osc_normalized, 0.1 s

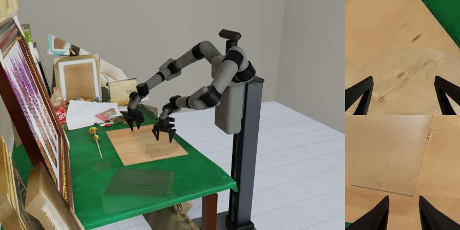R 473 -215 46, -10 -3 -99, 98 19 -10, 36. L 350 -47 25, 0 -1 -100, -73 68 -1, 76. Camera 901 1644 821, -31 -89 -34, -94 33 0

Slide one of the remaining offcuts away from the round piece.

[0.025, 0.003, -0.029, 0.003, 0.020, -0.061, 0.24, -0.003, 0.005, -0.007, 0.001, 0.002, 0.004, -0.71]
